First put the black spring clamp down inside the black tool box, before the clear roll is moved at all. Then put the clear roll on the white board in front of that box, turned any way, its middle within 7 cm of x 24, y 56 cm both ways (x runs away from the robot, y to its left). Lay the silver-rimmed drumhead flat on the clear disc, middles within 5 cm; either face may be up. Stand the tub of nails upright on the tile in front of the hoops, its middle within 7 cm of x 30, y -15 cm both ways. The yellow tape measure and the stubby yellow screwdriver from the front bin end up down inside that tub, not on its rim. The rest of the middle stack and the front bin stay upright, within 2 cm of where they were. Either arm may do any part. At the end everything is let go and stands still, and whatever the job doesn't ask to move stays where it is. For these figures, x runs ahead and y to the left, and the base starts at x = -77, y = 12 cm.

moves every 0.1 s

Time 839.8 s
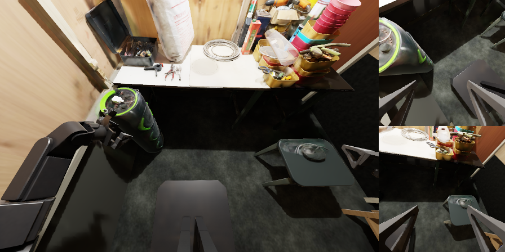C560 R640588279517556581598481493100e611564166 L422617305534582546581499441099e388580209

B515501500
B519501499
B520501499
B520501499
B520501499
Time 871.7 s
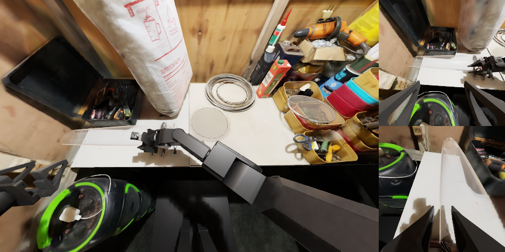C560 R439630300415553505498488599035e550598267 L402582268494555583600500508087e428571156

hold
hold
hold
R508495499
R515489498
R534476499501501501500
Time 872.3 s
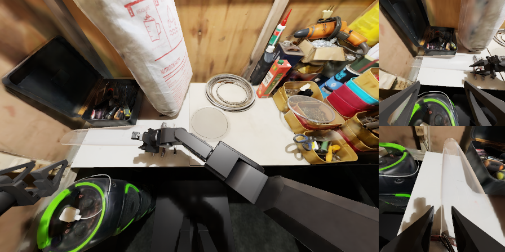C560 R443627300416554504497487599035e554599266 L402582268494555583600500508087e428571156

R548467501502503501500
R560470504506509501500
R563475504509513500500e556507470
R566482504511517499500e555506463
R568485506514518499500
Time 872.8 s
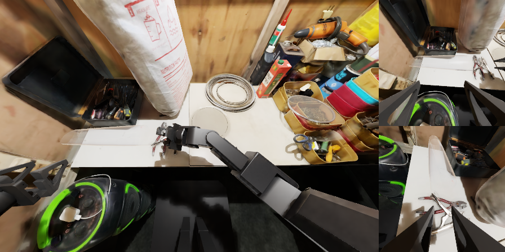C560 R473617305421554530517473595035e578601255 L402582268494555583600500508087e428571156

R568487505513519499500
R568488505513519498500
R568487507514520498500
R569488506513520498500
R568490505512519497500
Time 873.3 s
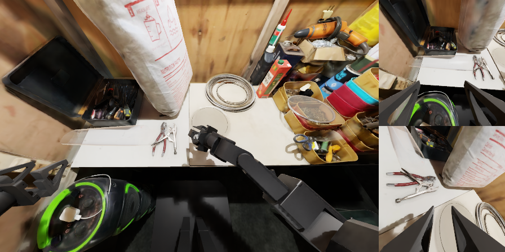C560 R507611311441545568546449573035e598599234 L402582268494555583600500508087e428571156

R569491506513520497500
R569491507513520497500
R570494505511520496500
R568495507509521493500
R566498508506521490500
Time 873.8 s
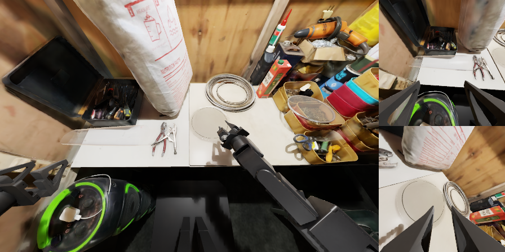C560 R541607317475530592562432539035e608594218 L402582268494555583600500508087e428571156

R561501508501522486500
R562505508497523482500
R558504509497523483500
R559505510496524482500e494504501
R558507511495524482500
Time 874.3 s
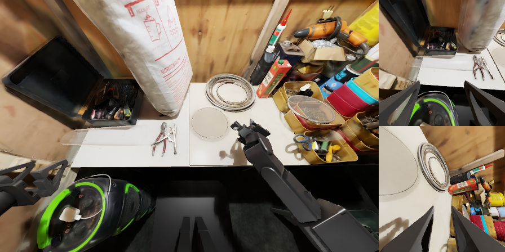C560 R572609320525535591547414520035e609593216 L402582268494555583600500508087e428571156

R556504514497524483500
R556503515497524482500
R557505513496524482500
R556506512496524483500
R557507512495525483500
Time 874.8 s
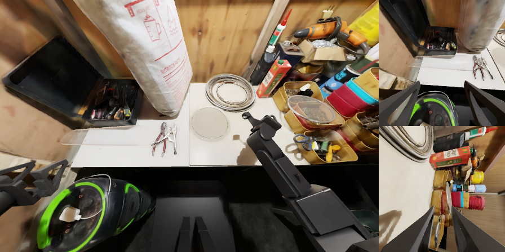C560 R600610327569522569521403510035e606596225 L402582268494555583600500508087e428571156

R557508512495525483500
R557508512495524482500
R552510510495520486500
R547510509496516490500e488504521
R533507506497510494500e487506511
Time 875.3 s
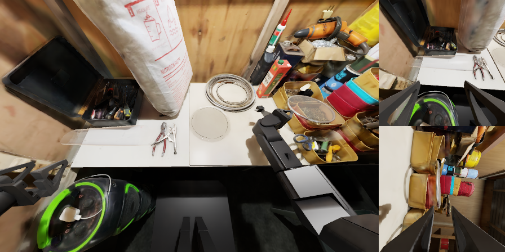C560 R624610333591502541497401512035e604596237 L402582268494555583600500508087e428571156

R519510502498506501500
R508505500
R504502499
R503500500
R503500500
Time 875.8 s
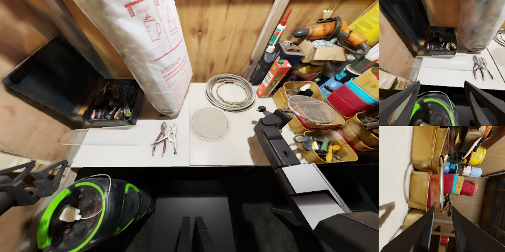C560 R627612333592503539497401513035e602597239 L402582268494555583600500508087e428571156

R503500500
hold
hold
hold
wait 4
R505501502
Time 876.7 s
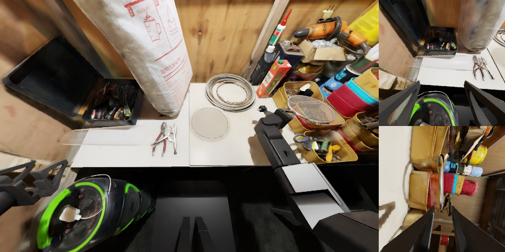C560 R628612333592503539498401513035e602597239 L402582268494555583600500508087e428571156

R511501505
R523502508
R532502510
R536500509
R536498507
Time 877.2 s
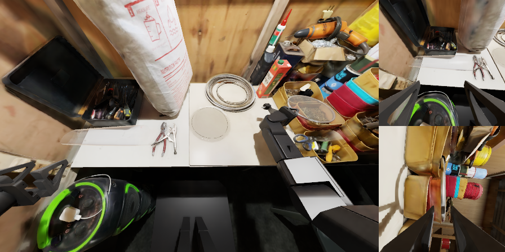C560 R637614339592504539499401513035e604595243 L402582268494555583600500508087e428571156

R525499504
R518500501
R511499500499501499466
R509497499500501499466
R507496499501501499481
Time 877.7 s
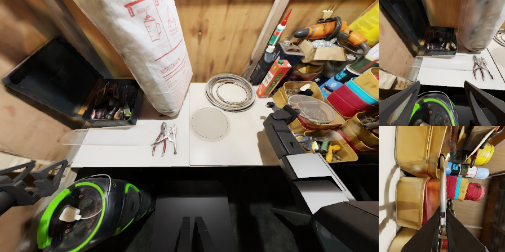C560 R642614341592504539499401512009e605593246 L402582268494555583600500508087e428571156

R506500496499500499492
R505500497499500499492
R505499497499500499492
R503496497
R500493497
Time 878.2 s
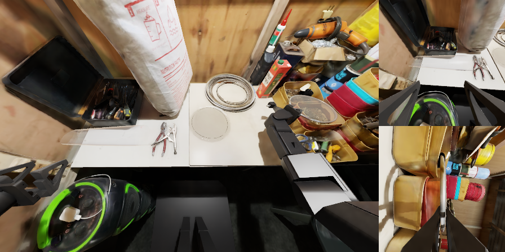C560 R643613341592504538498401513009e606593246 L402582268494555583600500508087e428571156

R493485498
R488479497
R487475497
R487474497
R490479498
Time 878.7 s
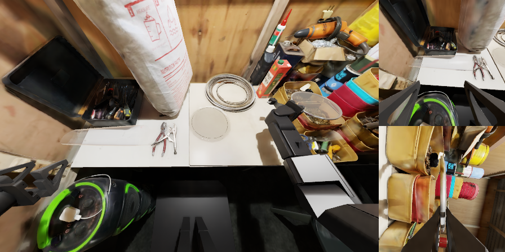C560 R638604340592504538498401514009e607592244 L402582268494555583600500508087e428571156

R493486498
R497493497e497503496
R499497497e496503496
R499499497
R495501499
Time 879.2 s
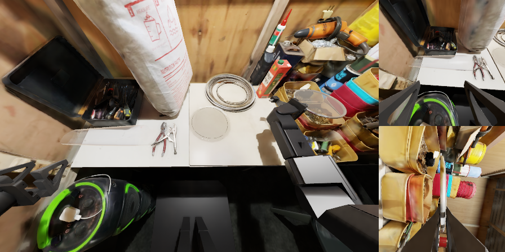C560 R639601339593503538498401513009e607593243 L402582268494555583600500508087e428571156

R495501499
R495501499
R496501499
R498501499
R499500500
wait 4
R492499497501497501492
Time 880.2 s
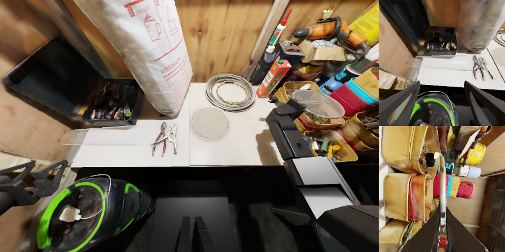C560 R637602339592503539498401512009e607593241 L402582268494555583600500508087e428571156

R484499495502493502492
R466500487504485503492
R452499482506478504492
R441500480505475504492
R438500482504474503492
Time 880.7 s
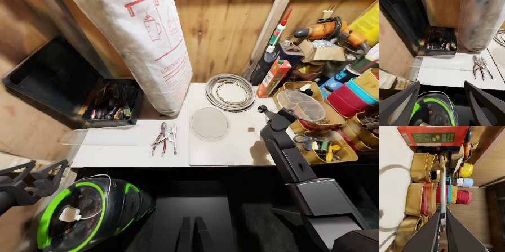C560 R616603332575505566502400505009e607595227 L402582268494555583600500508087e428571156

R439502489503475502492
R440509492501476501492
R439515495499477501492
R439518494497477500492
R438519494498477500492
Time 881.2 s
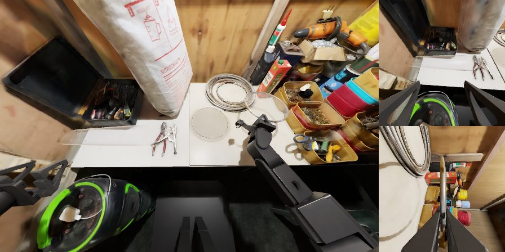C560 R585608329541505591502400505009e607595219 L402582268494555583600500508087e428571156

R438520494498477500492
R439522494497478500492
R440523494497478500492
R439524495497479500492
R438525495497479500492
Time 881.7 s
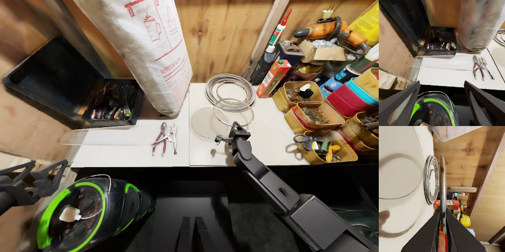C560 R554618324501509600500400509009e605596221 L402582268494555583600500508087e428571156

R445522498497482501492
R455520501497486500492
R467520502496492499492
R474521502495495499492
R482515503496497499492
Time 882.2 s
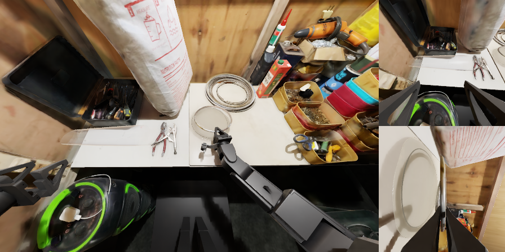C560 R535628322483517597498401517009e599599225 L402582268494555583600500508087e428571156

R489510504
R494504504500499500514
R496502503500499500510
R498500503500499500508
R498500503
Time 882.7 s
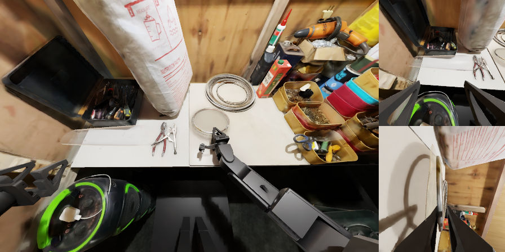C560 R534630323483518597498402518018e598600226 L402582268494555583600500508087e428571156

R498500503
R498501503
R499503502496500499500
R500505501492500498500
R499503500486500498510
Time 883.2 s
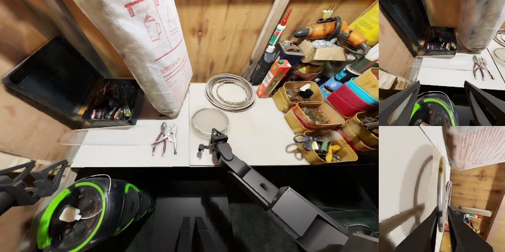C560 R533635322483530594495405529020e598600228 L402582268494555583600500508087e428571156

R499501502481500497510
R501494505488499498508
R504490507494500499500
R507496504497501499500
R506495503
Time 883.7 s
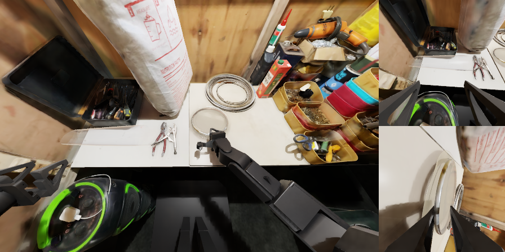C560 R531636322483548586491412547030e598600232 L402582268494555583600500508087e428571156

R506497502
R506498501
R506498501
R505498501
R503499501
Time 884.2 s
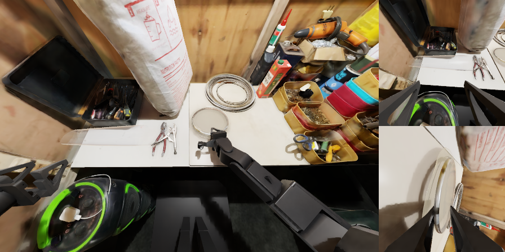C560 R532635323483547587491412547030e599599232 L402582268494555583600500508087e428571156

hold
hold
hold
R501500495
R502499490
R504499480
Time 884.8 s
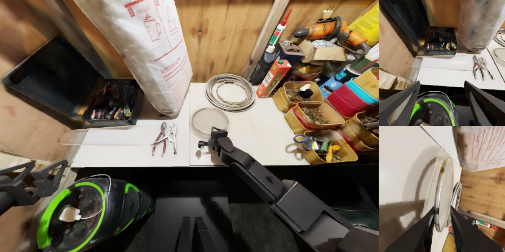C560 R533633322484546587492411545030e600599231 L402582268494555583600500508087e428571156

R505501469
R515498467495503503500
R522490473493506507500
R538475487491510511500
R548469493488513515500
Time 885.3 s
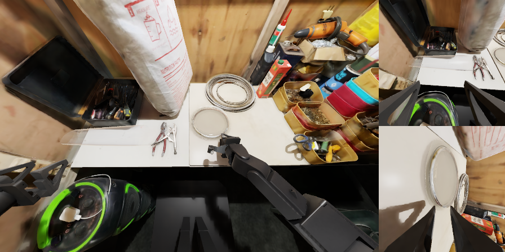C560 R545628311486556582510419557030e608594220 L402582268494555583600500508087e428571156

R556461499489515515500
R555462499489516515500
R557465500490517513500
R557469501489517513500
R560479507489519509500
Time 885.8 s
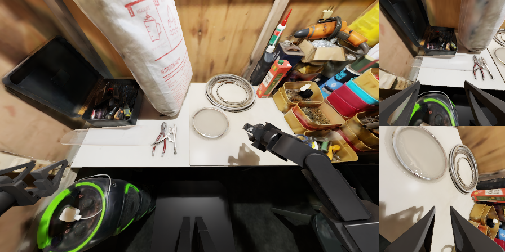C560 R573611312491571570549442565030e618585214 L402582268494555583600500508087e428571156

R563486514490522506500
R562495519489524506500
R567495525490525504500
R566496525490525505500
R566498523489526504500
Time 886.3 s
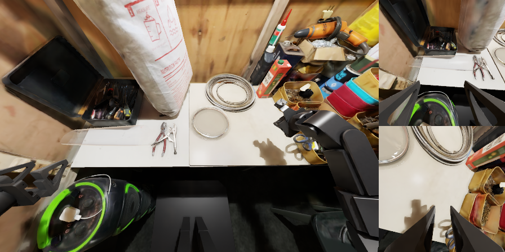C560 R604606320511584554579460547030e623582222 L402582268494555583600500508087e428571156

R565498523489525505500
R564498523489525506500e517481533
R565499521489525505500e520475534
R564501518488523504500
R550510515490518505500
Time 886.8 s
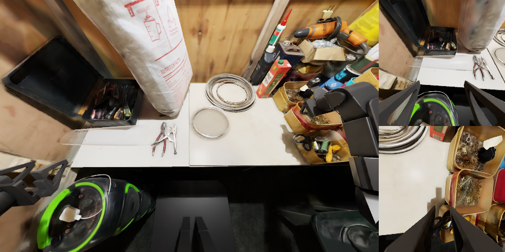C560 R635602331522592533595472514030e629574237 L402582268494555583600500508087e428571156

R540516512492512504500e511479523
R526519504494506502500e513479510
R520514498496503499500
R506510498
R499508500
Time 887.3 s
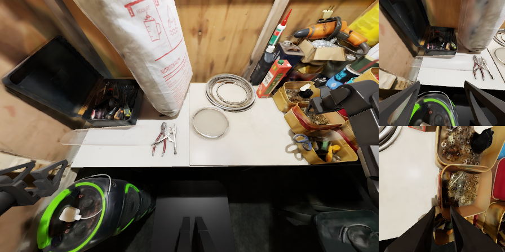C560 R645606333523594526596474507030e633568242 L402582268494555583600500508087e428571156

R497507501
R497506501
R497506501
R496506501
R498504500
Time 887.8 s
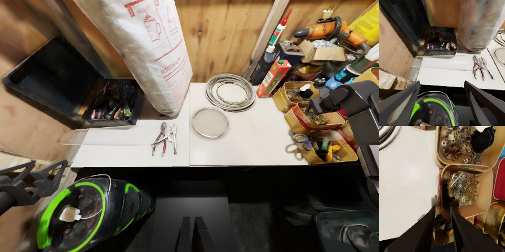C560 R646607333523594525596475507030e633568242 L402582268494555583600500508087e428571156

R498503500
R498502501
R498502501
R498501500
R498501500
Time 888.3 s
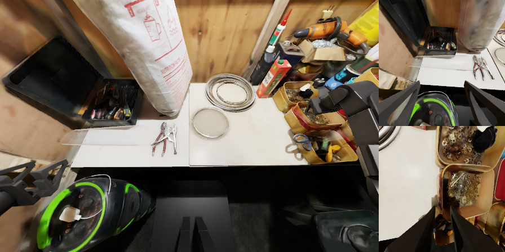C560 R645607334522594525597475507030e632568243 L402582268494555583600500508087e428571156

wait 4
R500505502
R501511504
R503521507
R506527509e499497512
R507528508e500496512
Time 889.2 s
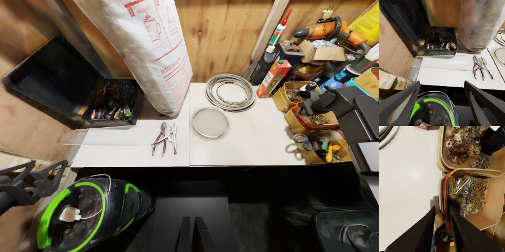C560 R645616338521594527597476508030e631569245 L402582268494555583600500508087e428571156

R510526504
R510517502
R505513501
R503506501499501500471
R503501501499501500471
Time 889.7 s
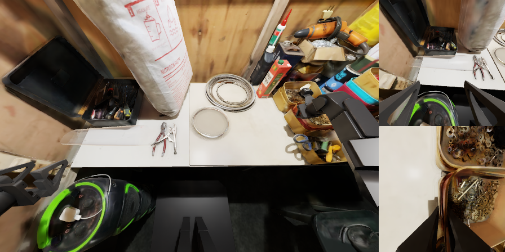C560 R647623339521594525597476507012e630569248 L402582269494555583600500508087e428571156

R502499501500500499485
R501500500500500499494
R501500500500500500494
R501500500500500500494
R501498500
R501496500
R501489500
R501483500
R501474501
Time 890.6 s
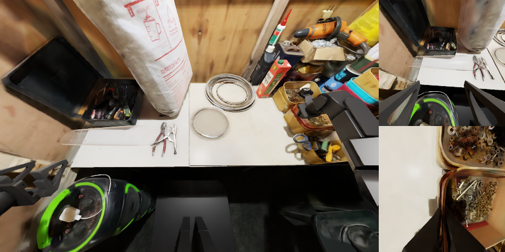C560 R646622338521595522597477508008e631568248 L402582268494555583600500508087e428571156

R502465502
R506458503504500498494e514481495
R509455503504500497494e516477495
R512460502503499495494
R509466505504500497494
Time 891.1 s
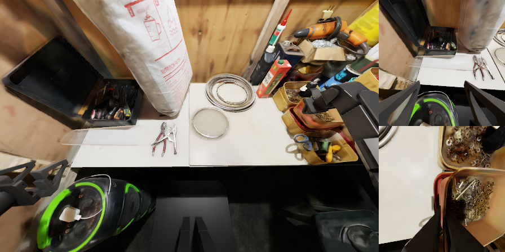C560 R645612337520596522597478509008e634564247 L402582268494555583600500508087e428571156

R508476505503500498494
R508481505504501498494e507489499
R509482504504501498494e507489499
R509482503503500497494
R508482504503500498494
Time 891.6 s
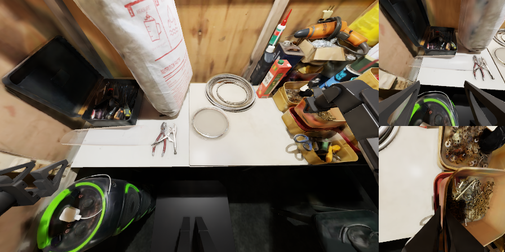C560 R645610337520595522597478508008e635562247 L402582268494555583600500508087e428571156

R507483504503500498494
R508485503503500498494
R505491502
R502496501
R500498501
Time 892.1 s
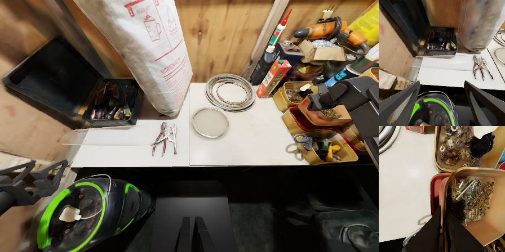C560 R647607338522595524597475508008e636561247 L402582268494555583600500508087e428571156

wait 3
R491499499
R483499498
R461502495
R443509490e495511496
R428511490499497501494e493512499
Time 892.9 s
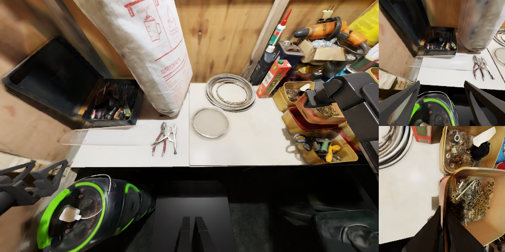C560 R634602337524594526597475502008e634563247 L402582268494555583600500508087e428571156

R423513487497495501494
R426512487499495501494
R426513488500496501494
R428522483500496500494e492505513
R433526481500495497494e490506515
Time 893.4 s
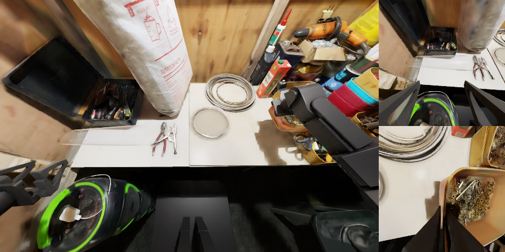C560 R602608330524593526597474503008e629568251 L402582268494555583600500508087e428571156

R436525482502497498494
R432527483502497500494
R430532482501496501494
R435533482501496499494
R448533487500497500494
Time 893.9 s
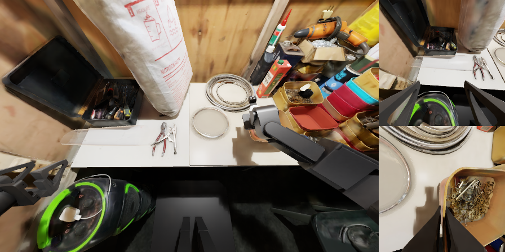C560 R575620322526591532596472501008e620575259 L402582268494555583600500508088e428571156

R457533492499496499494
R474532495
R483534491497499500494e486510505
R492527490497500500494e494502505
R497520490496499498494
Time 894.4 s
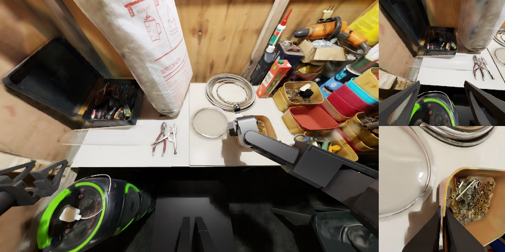C560 R565631321525591533596472503008e613580263 L402582268494555583600500508088e428571156

R500508499
R500505499
R500505498
R499505498
R499505498
R499505498
R499504498
R498503498
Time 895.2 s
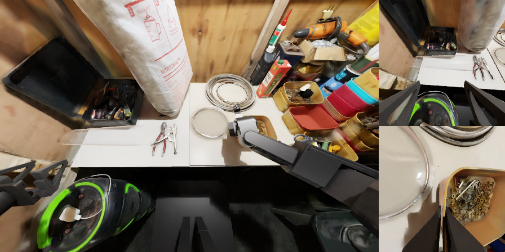C560 R565632321526591533596472503008e613580263 L402582268494555583600500508088e428571156

R498502499
R498502499
R499502499
R499501499
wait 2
R499501499499500500524
R499501499499500500524
R499501500500500500518
hold
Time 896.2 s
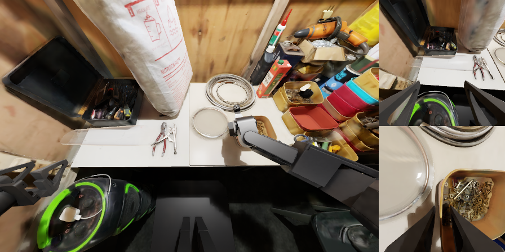C560 R565632321526591533596471503030e613580264 L402582268494555583600500508088e428571156

R499502498
R499501498
hold
R497493496
R495486494
R491468490
R490454487501498501500e508417578
